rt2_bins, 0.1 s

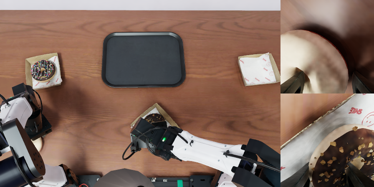R 183 -41 27, 37 6 -93, 91 17 38, 40. L 161 399 23, -26 26 -93, 60 -71 -37, 53. Camera 2 21 890, 36 -1 -93, 0 -100 1

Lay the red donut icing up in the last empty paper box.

0 128 128 128 128 128 128 162 128 128 128 129 128 128 142
